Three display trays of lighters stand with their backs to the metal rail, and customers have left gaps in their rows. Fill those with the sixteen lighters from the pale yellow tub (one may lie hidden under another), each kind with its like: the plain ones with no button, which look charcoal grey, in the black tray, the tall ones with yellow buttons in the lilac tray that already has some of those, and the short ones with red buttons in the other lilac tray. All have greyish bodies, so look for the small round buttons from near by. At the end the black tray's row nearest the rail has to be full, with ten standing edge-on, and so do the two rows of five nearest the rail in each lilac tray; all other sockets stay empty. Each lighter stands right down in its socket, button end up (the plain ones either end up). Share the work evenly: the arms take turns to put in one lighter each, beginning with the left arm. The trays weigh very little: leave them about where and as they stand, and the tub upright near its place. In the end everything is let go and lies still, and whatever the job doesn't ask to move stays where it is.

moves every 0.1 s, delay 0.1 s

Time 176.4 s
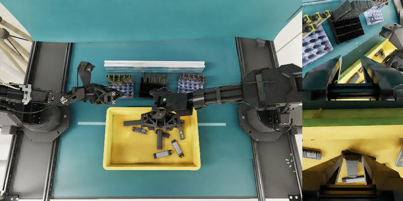C573 R511697279499597474600500496031 L472671313576557531564436458031

hold
hold
R500500500500500500476
R500500500500500500476
R500500500500500500487
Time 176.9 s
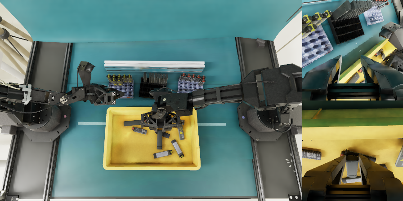C573 R511697279499597474600500496020 L472671313576557531564436458031

R500500500500500500488
R500500500500500500488
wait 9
R500487500
R500475500
R498462505502500507490
R493452512504500516490
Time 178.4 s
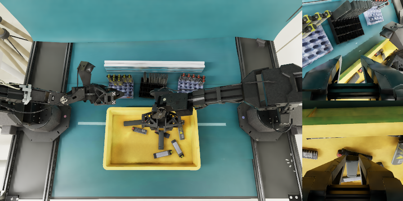C573 R512694279500597474600499497020 L472671313576557531564436458031

R492446526505501521490
R494446537505501522490
R496462528508479520490
R498479515512456518490
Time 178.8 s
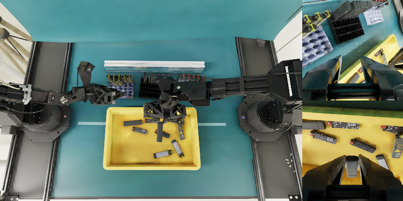C573 R510678289478595479597524505020 L472671313576557531564436458031

R499491501515443516490
R499492497515441515490
R498492496515441515490
R498492496515441515490
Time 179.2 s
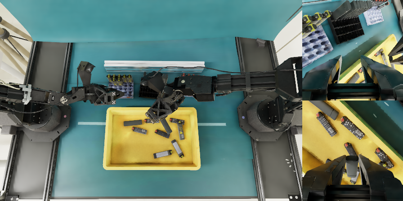C573 R510678290477595479561530573020 L472671313576557531564436458031

R497478512512463516490
R495465529508485518490
R493457544505498521490
R493457552505502522490
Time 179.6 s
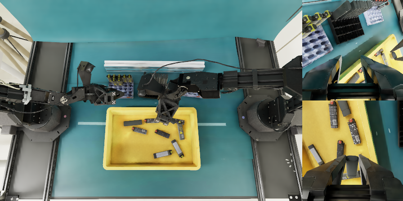C573 R510671298466592481526528592020 L472671313576557531564436458031

R493464547505502521490
R493472537504502519490
R493479526503501515490
R493482521503501515490
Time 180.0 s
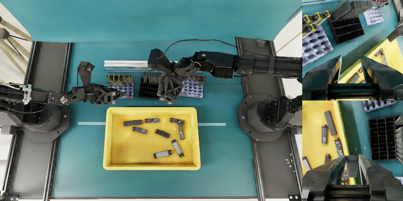C573 R508663311450585486522528593020 L472671313576557531564436458031

R494485518503501515490
R495487516502501514490
R496488512501502511490
R496490509502502511490
